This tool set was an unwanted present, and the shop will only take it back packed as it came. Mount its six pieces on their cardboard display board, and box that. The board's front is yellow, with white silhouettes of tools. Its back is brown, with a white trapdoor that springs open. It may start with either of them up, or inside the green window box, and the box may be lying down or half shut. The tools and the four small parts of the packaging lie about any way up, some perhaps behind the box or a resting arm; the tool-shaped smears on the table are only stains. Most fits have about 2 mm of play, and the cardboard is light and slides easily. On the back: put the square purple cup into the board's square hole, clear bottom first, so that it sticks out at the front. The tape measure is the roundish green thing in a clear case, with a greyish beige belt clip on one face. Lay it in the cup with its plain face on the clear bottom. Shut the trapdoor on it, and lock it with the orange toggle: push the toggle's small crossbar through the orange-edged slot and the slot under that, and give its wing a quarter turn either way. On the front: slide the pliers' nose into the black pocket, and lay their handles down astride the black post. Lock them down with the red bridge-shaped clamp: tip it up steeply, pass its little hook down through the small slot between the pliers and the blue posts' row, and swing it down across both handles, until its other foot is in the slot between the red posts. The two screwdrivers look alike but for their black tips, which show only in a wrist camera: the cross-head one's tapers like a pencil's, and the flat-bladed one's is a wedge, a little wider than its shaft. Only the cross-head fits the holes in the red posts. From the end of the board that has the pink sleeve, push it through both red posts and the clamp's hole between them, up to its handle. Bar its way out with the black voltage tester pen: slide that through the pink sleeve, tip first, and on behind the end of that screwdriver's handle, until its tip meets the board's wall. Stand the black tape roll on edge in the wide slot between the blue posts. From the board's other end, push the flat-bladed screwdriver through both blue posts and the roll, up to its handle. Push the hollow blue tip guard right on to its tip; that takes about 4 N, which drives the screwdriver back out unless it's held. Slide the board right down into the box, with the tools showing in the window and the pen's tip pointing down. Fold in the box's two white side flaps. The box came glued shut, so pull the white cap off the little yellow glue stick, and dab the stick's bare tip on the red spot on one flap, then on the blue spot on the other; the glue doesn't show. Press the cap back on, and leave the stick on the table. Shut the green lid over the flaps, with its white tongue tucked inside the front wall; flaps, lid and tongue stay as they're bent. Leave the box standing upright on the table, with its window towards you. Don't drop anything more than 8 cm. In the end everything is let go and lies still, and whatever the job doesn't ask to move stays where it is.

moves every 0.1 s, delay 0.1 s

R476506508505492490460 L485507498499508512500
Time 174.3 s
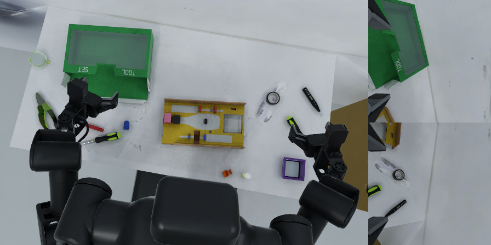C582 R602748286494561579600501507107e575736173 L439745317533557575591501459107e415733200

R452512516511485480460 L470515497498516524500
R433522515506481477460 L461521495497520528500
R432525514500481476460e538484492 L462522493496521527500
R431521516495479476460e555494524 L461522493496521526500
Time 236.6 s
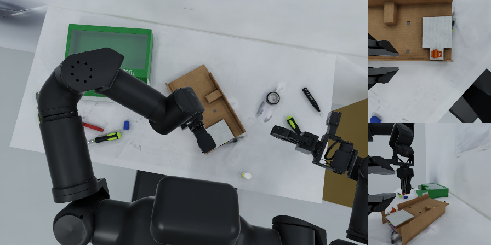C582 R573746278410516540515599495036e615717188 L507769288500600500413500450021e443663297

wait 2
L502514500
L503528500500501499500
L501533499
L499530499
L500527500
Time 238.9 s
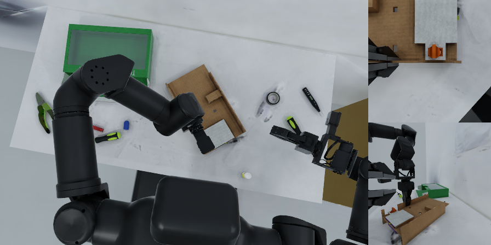C582 R573746278410516540515599495020e616716188 L508787288501600500413501451004e445674297

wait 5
L500481500500499499497
L500461500500498498497
Re510487497 L506447502498487491498
Re513483496 L509443500495477485497
R499503497 L509451498492473483498
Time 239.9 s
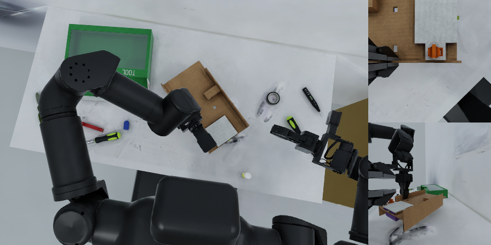C582 R574745278410515540515599496020e618714188 L508769287512599496424506435004e434670295

R499502497 L510458497490473482497
Re509487498 L509466496487473483498
Re511484499 L510469497486473483497
R481493485500495503500 L510472498484474484497
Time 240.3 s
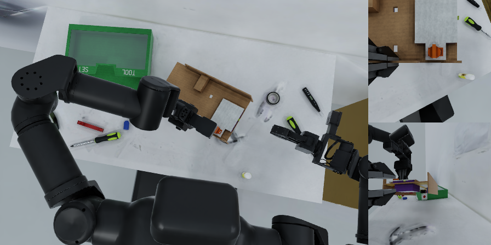C582 R574745278410515540515599496020e620710187 L511756285535593490453508412004e417674290

R462482473501492508500 L509474497482475484498
R455477469502491510500 L509476499481475485497
R455478471502491510500e498497489 L507477500479476486497
R450487488501494506500e499501499 L507479500477477486498
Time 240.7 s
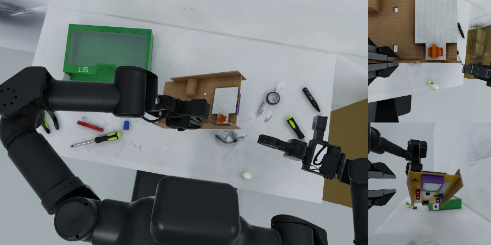C582 R559737269405504531504600500020e619710183 L515746282558579483488487402004e405681282

R445497503499497501500 L507481500476478487498
R466498504 L506484500475480487498
R489498500 L506484500474482487498
L505487499472484488498
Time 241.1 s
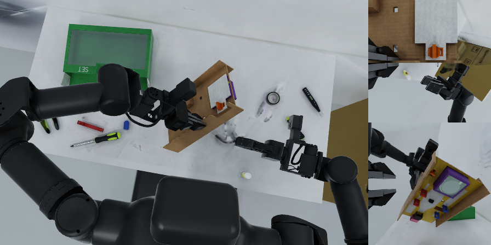C582 R543735268404501527501600499020e618711184 L518738281578559478511452413004e397686275

L506488498471485489498
L506491499470487489498
L505493498470489489498
L505498499469491490498
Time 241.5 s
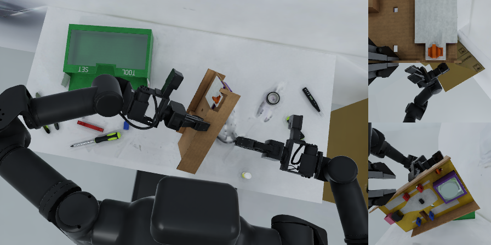C582 R543735268404501527501600499020e618711184 L521732279590534474515418444004e394690270

L505501498468493489497
L506508498468495489497
L505515498467496490497
L503513499481498495498
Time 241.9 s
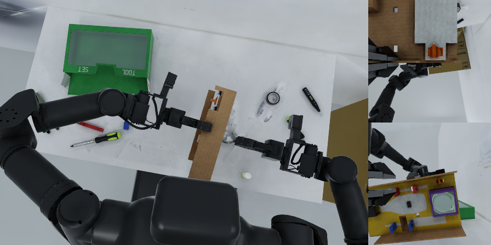C582 R543735268404501527501600499020e618711184 L523733278596506473503401489004e396696269

L500507501495499499497
L500498503
L500498502
L500498502
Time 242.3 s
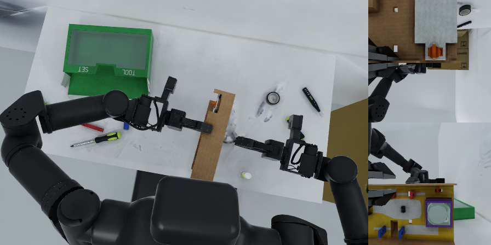C582 R543735268404501527501600499020e618711184 L524736277596501474501400500004e399699270

L500498502
L500498502
L500498502
L500499502
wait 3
R488501504
R476502508500500501500
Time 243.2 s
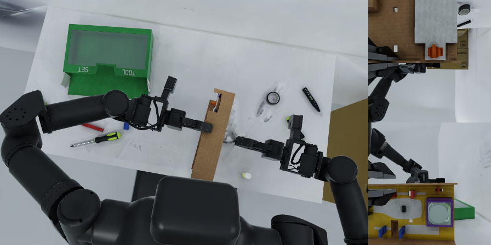C582 R543736269404502527502600499020e618712184 L524736277597500474501400500004e398699270

R473499506
R476498505
R477498505
R477498505
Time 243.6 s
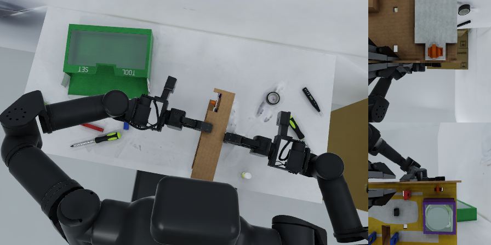C582 R532736272404501527501600499020e615717187 L524736277597500474500400500004e399699270

R486498502
R495497500
hold
hold
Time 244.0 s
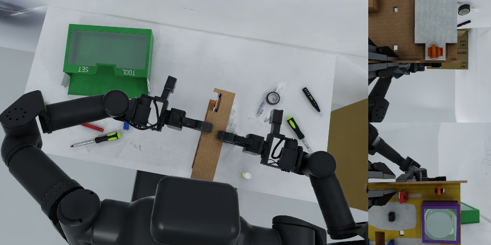C582 R529736273404501527500600499020e613719188 L524735277597500474500400500004e399699270

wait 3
R500500500500499500480
R500500500500500500480
R501501500500500500490
hold
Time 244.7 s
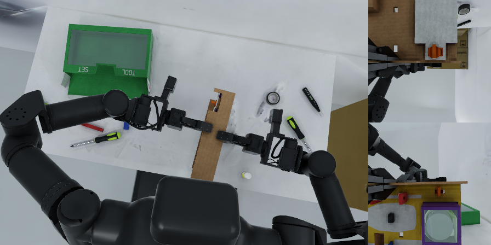C582 R529736273404500527500600499004e613719188 L524735277597500474500400500004e399699270

hold
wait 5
L500500500500500500516
L500500500500500500516
L500500500500500500512
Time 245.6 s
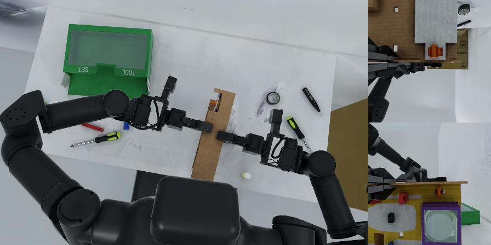C582 R529736273404501527501600499004e613719188 L524735277597500474500400500011e399699270

R499497500
R499497500
R500498500
R500498500
R500498500
R500498500
R500498500 L476500506
R500498501 L451500512
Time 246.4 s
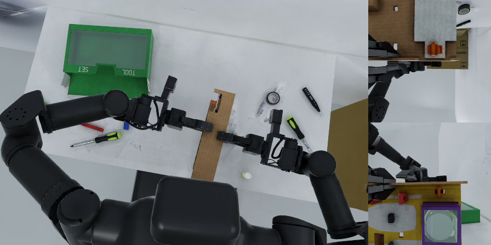C582 R529736273404501527501600499004e613719188 L522735278596500473500400500018e397698269

R500499501 L437509517501497508500
L436514515501496514500
R517479508510500496496 L433519512501494520500
R534459516520501493497 L432523511501492524500
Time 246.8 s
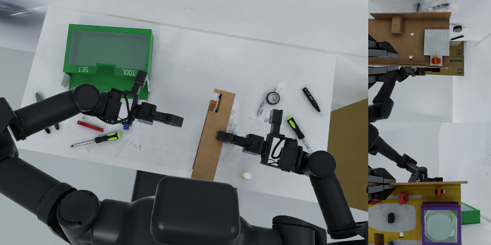C582 R530735273404501526501600501004e614719188 L498739283597513477513401500018e386688260

R536458518527501488497 L431521509501491524500
R527469514528501485497 L431521508501491524500
R516482509527501482496 L432521509501491523500
R509492506526501480497 L432521509502490523500
